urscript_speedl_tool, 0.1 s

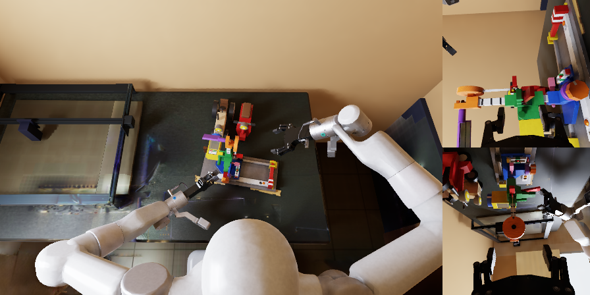R 183 867 426, -69 72 11, -16 0 -99, 67. L -29 1063 370, 81 0 59, 1 100 0, 51. Camera 1191, 0 91 42, 100 0 0

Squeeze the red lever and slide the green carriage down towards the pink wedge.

speedl(in_tool([0.000, 0.000, 0.000, 0.00, 0.00, 0.00]), a=5) # right
rq_move(12) # right
speedl(in_tool([0.001, -0.004, -0.027, 0.00, 0.00, 0.00]), a=5) # left
rq_move(64) # left
